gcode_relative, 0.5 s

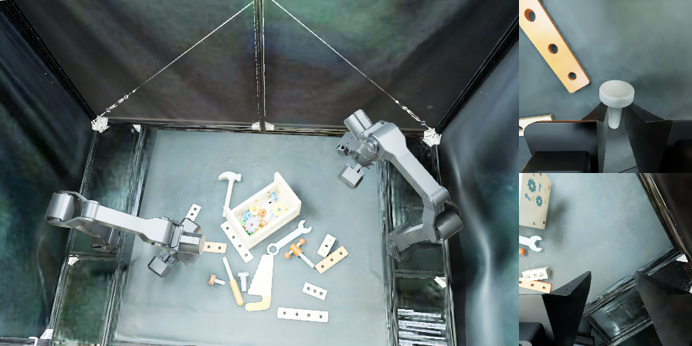R 213 -312 192, 12 8 -99, 80 -59 5, 53. L -29 231 33, 0 0 -100, -84 54 0, 11. Camera -302 -70 1373, 38 4 -92, 4 -100 -3

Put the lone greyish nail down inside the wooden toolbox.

T1 G91 G1 X0.0 Y0.0 Z0.0 A0.0 B0.0 C0.0 S52.8
T2 G91 G1 X4.5 Y-6.7 Z13.4 A0.0 B0.0 C0.0 S4.6
